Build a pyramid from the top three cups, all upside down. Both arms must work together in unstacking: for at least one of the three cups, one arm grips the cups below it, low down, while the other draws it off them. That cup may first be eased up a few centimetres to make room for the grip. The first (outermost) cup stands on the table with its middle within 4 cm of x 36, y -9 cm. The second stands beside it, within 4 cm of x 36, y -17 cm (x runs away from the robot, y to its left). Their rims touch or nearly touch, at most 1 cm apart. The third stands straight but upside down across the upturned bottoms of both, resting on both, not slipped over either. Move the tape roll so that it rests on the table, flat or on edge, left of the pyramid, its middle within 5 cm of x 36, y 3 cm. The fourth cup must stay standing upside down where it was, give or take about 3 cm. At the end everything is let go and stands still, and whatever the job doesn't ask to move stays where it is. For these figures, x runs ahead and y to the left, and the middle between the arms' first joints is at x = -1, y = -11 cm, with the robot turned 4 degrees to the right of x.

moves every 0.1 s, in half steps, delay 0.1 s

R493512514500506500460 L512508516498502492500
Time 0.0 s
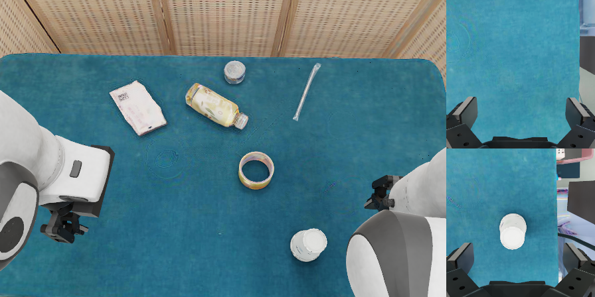C566 R561643275500600497490497401085e552555160 L441640289501600500488500401085e426555173

R486526528500512500460 L524518531494504485500
R477540543500516500464 L536528549492506475500
R476542547500518500474 L540528556491506473500
R479532542500516500484 L536522547494506477500
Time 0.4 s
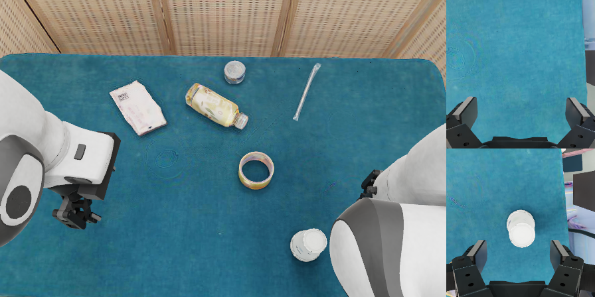C566 R558650282499600497479497402051e552552169 L447646297516599495485498401085e426551185

R479534542500516500494 L536522545492506477500
R478538546502518500500 L541524550492506475500
R478540544500516498500 L535524551492506475500
R478540544500518498500 L535524553494508477500
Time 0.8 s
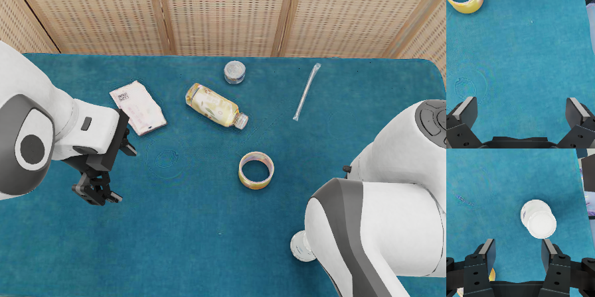C566 R554656290499600498469497405045e551549180 L454650306530595490481496402085e426549199

R477538549500520500500 L541522550494508475500
R478538546502518500500 L538522546492506475500
R478540546500518500500 L537526551492506475500
R479540548500518500500 L537522553491506473500
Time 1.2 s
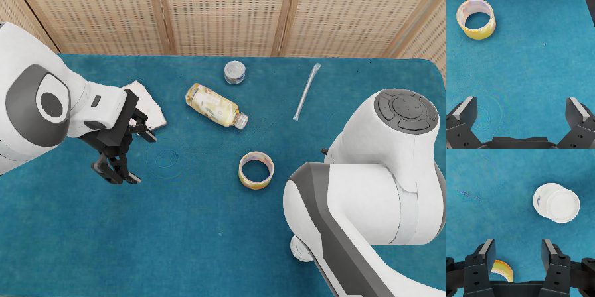C566 R548665300499600498454498411045e552548195 L462656317547587483475495403085e429549220

R478540546500516500500 L536522549492506477500
R478542546501518498500 L537524551492508477500
R478538546501520498500 L539522550494506475500
R478538544500516498500 L535522549492506475500
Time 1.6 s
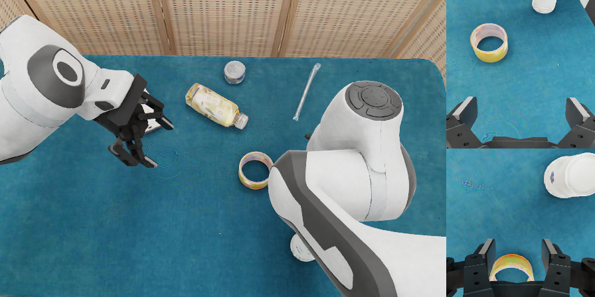C566 R543674309499600499442499418045e552549209 L470661327561576476469495405085e434554237

R481540548500516500500 L535526551492506475500
R479540550500518500500 L539520552491508473500
R478540546500518500500 L537522551494506475500
R476542545500518498500 L535524551492506477500
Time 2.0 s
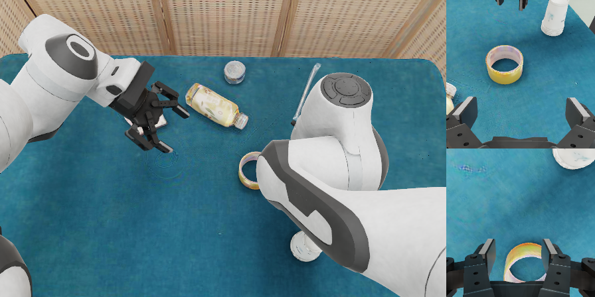C566 R539682319498600499432498427045e553553222 L477667337572563469464495407085e436564254

R478540546501518498500 L539522550492506475500
R478538544501516498500 L535520551492508475500
R483536541500514500500 L530524548494506477500
R488528534500514500500 L526516539495506481500
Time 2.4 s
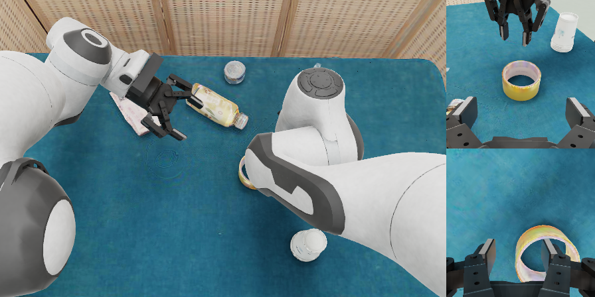C566 R534690327499600499424499435045e553558233 L484672346580548463460497409085e436576268

R487524530500512498500 L524510533494504485500
R487520524500508498500 L521510528495504487500
R490516519500506498500 L516508523498502490500
R497512515500506500500 L512506518498502492500
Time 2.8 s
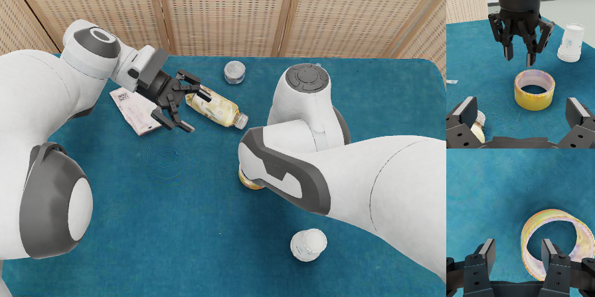C566 R532694332499600499420499441045e552561239 L488675351583540460457498410085e435585275

R497510513 L510504514498502492500
R495512512500504500500 L509504512496502493500
R495512512 L507506513497502495500
R497512511502504500500 L509502512499502494500
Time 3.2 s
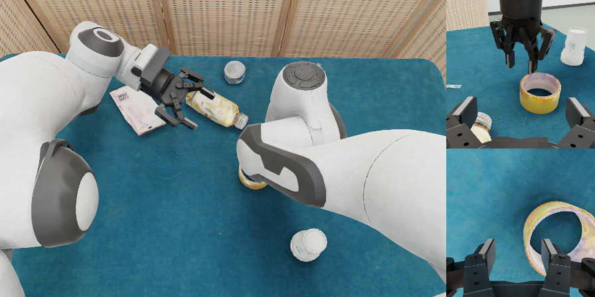C566 R531696334499600499418499443045e552563242 L490676354584535458456499410085e434591279

R497510511501504498500 L511502512499502494500
R498508507 L506502509
R497504505 L503502505
hold
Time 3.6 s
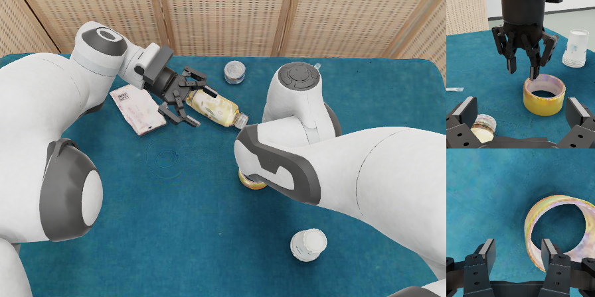C566 R530697335500600500417500445045e551564244 L491677355584533457455499411085e434595281

hold
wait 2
R496512491
R491522481
R489536482
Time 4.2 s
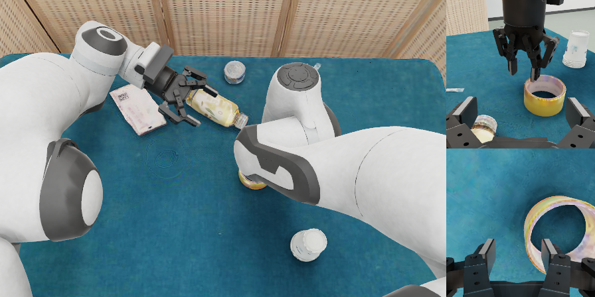C566 R530698334500600499417500445045e551565244 L491677356584533457455499411085e434595281

R496544491
R500542500
R502536501
R500516502500502500460
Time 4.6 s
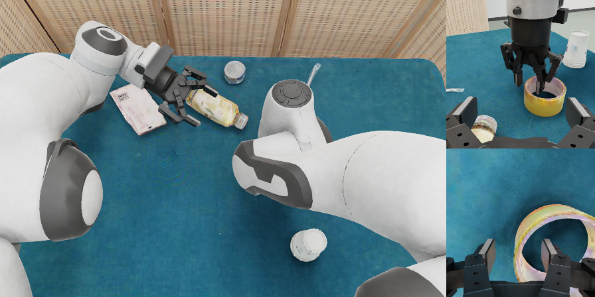C566 R529708332500600500417500445045e551567247 L491677356584533457455499411085e434595281

R500504502500502500460
R499498502500500502460
R500500500500500500469
R500500498500500500479
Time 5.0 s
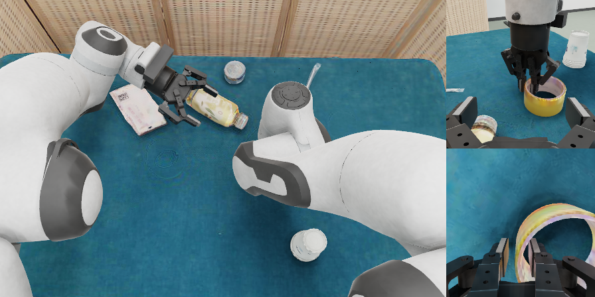C566 R529708333500600500416500445011e550568248 L491677356584533457455499411085e434595281

R500502498500500500489
R500502498500500500493
R500502498500500500493
R500482498500500500493
R500460498
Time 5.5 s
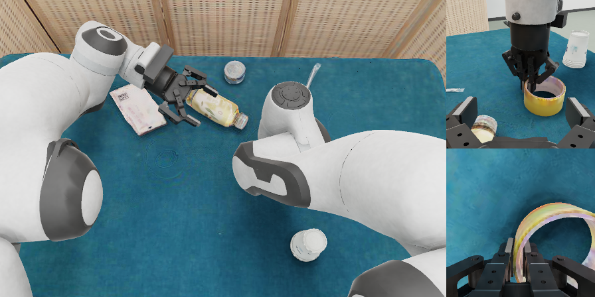C566 R529708333500600500416500445008e550567247 L491677356584533457455499411085e434595281

R500444498
R500446498
R501476498
R501496498
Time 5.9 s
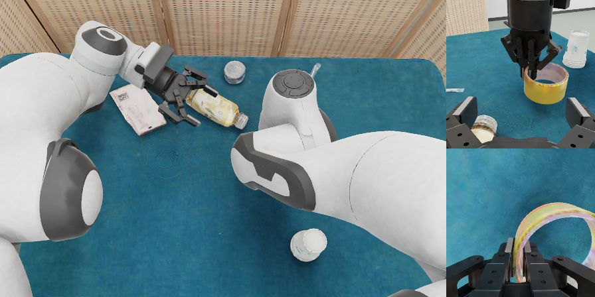C566 R529698333500600500416500445008e550564243 L491677356584533457455499411085e434595281

R500504498
hold
hold
hold
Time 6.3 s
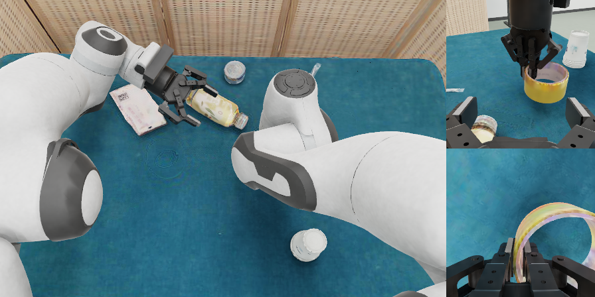C566 R529699333500600500416500445008e551564243 L491677356584533457455499411085e434595281

hold
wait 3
R478498487
R455498474
R435500462
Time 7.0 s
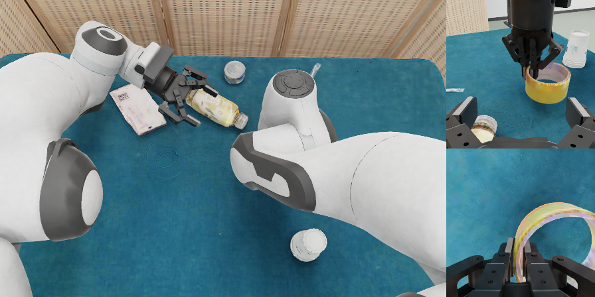C566 R526698331500600499416499445008e550564242 L491677356584533457455499411085e434595281

R436500464
R443502467
R464500478
R461500476
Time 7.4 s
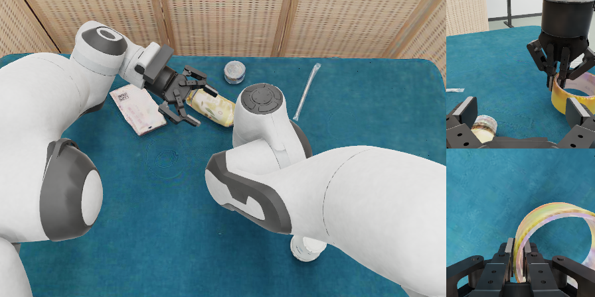C566 R513698324499600499416499445008e546562240 L491677356584533457455499411085e434595281

R454500472
R436502464
R453500474
R462500478
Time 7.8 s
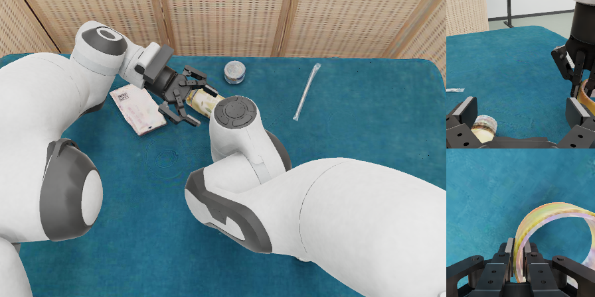C566 R501698317499600499417499445008e542561237 L491677356584533457455499411085e434595281

R457500475
R435502462
R455500474
R462502478
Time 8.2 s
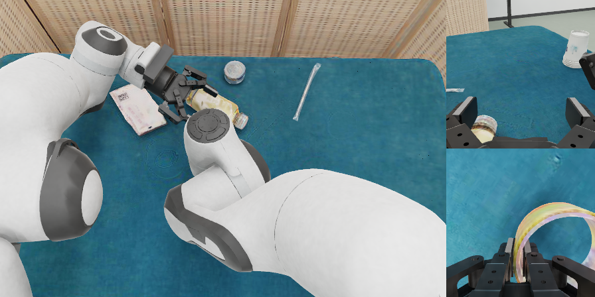C566 R490698311499600499417499445008e539561236 L491677356584533457455499411085e434595281

R455502476
R433504463
R453504474
R465512484
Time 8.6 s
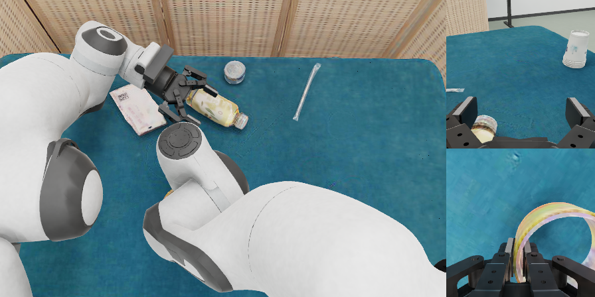C566 R481698305500600499417499445008e536561235 L491677356584533457455499411085e434595281

R464516486
R453520476
R462514480
R477510491
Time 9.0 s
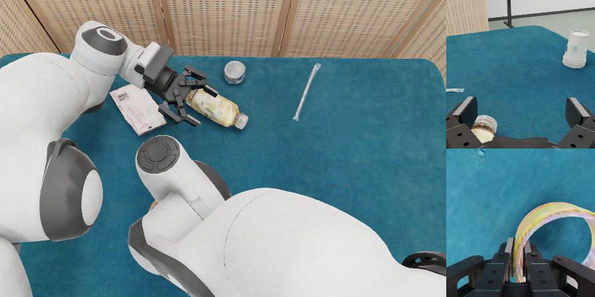C566 R473701301500600499416499445008e532563236 L491677356584533457455499411085e434595281

R485516496
R489520497
R494520499
R496516501
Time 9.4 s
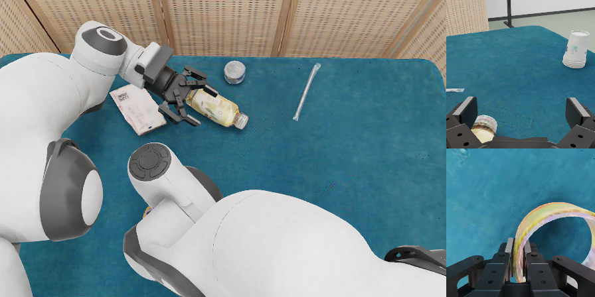C566 R470704299500600499416499445008e531564237 L491677356584533457455499411085e434595281

R494514499
R493514498e481506498
R494514499e481506496
R494508499
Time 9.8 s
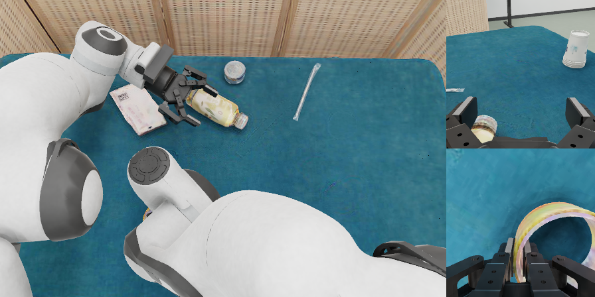C566 R469707299500600499416500445008e529565238 L491677356584533457455499411085e434595281

R499506502
R501504506500500500528
R499504502500500500528
R498502500500500500526
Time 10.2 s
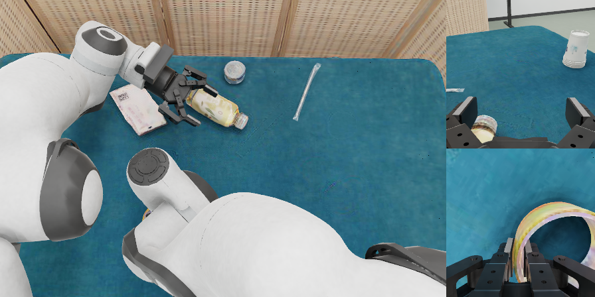C566 R469707299500600499416500445019e528566238 L491677356584533457455499411085e434595281

R500502500500500500516
R500502500500500500507
hold
hold
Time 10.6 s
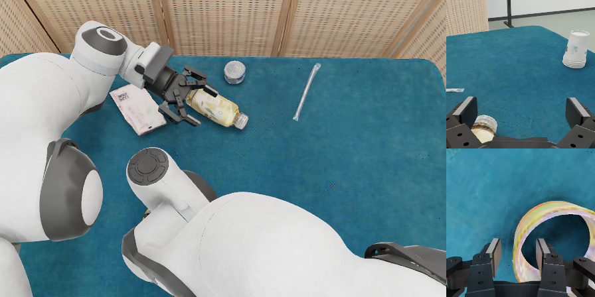C566 R469707299500600499416500445035e528565237 L491677356584532457455499411085e434594280

R502478500 L510506481
R504454499 L522512464
R525436492500494500540 L532520447
R542442486500490500540 L534520444
R552452483500490500540 L528518446
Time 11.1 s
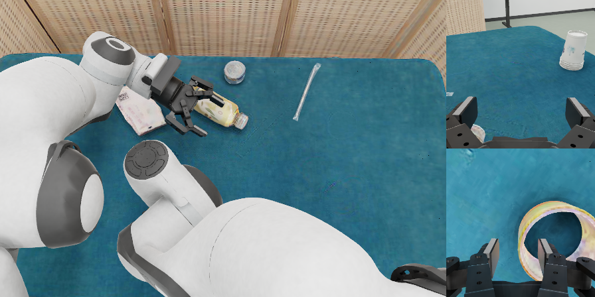C566 R471698299500600500418500443043e531561232 L496679348584532457455499411085e436591278

R556468484500486500537 L529518448
R563480481500484500528 L531518447
R571492479500484502518 L532520445
R544496487500490502509 L518512465
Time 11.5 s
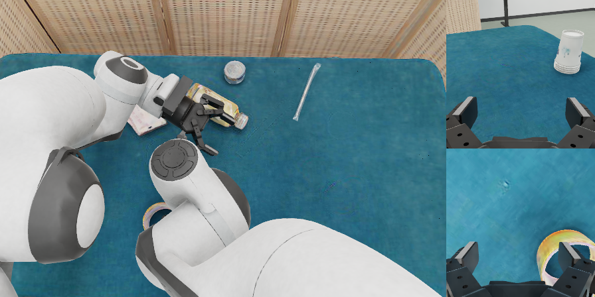C566 R486692295500600500426500433085e538555223 L504684336584532457455499411085e439585274

R542492488500490500500 L518512465
R550492486500484500500 L523514457
R575490480500484500500 L535522440
R550492486500490502500 L524514461
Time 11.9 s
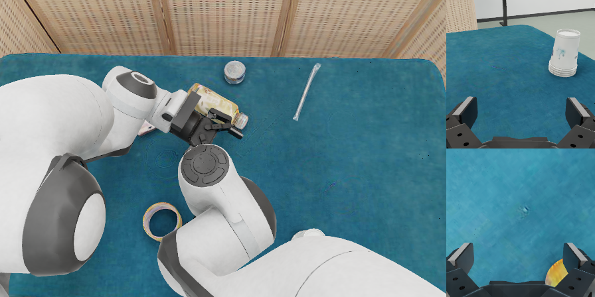C566 R497690292500600499433499426085e542552218 L509687327584532457455499411085e441581272

R540494488500490502500 L519510467
R551494488500486500500 L519514460
R576490482502484500500 L531522441
R548492486502490500500 L524514461
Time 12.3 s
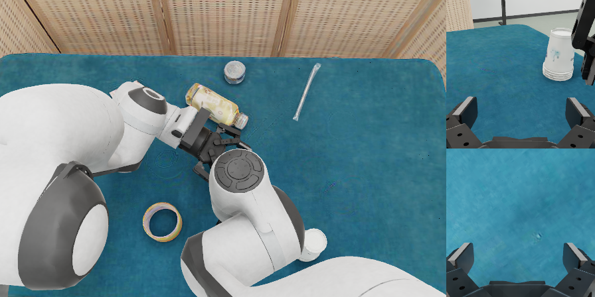C566 R509689290500600499440499420085e546550211 L514690318584532457455499411085e443579270

R540494486500490502500 L519510467
R550494486500484500500 L521514460
R576490482500484500500 L533522441
R548492486500490500500 L523514459
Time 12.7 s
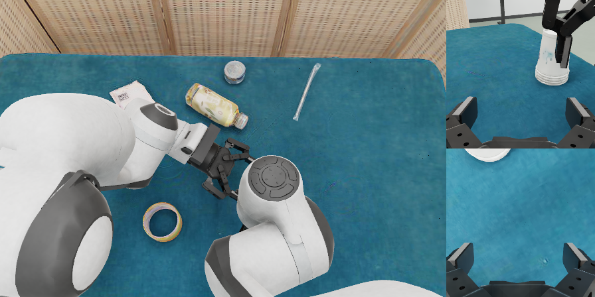C566 R520688287500600500448500414085e549549205 L520694310584532457455499411085e446577268

R542494488500490500500 L519510467
R552494487500486500500 L519514460
R575490480500484500500 L531522441
R550492486502488500500 L523514459
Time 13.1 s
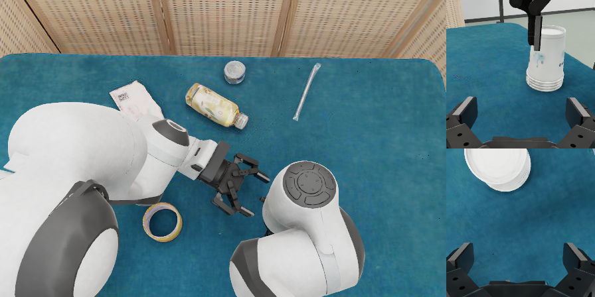C566 R531686284500600499457499410085e553548199 L525697301584532457455499411085e448576266

R538494489500490500500 L516508472
R543496490500488500500 L513510470
R554494487500490500500 L519516460
R543492490502490500500 L519514467
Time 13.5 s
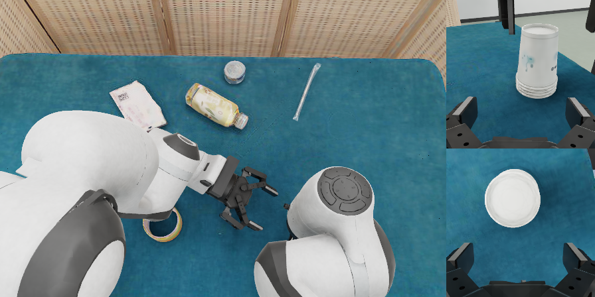C566 R541685282499600499463499407085e555548194 L529699294584532457455499411085e450576265

R527496491500492500500 L510506481
R523496494500494500500 L506506482
R523498494 L506506482
R517496494501496498500 L506506484
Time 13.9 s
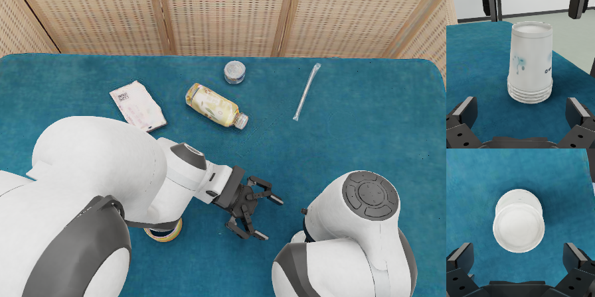C566 R545685280499600499468499405085e557548191 L531700291584532457455499411085e451576265

R515498494 L505504488
R515498494500496500500 L503504489
R517498496 L505504486
R516498496500496500500 L505506486
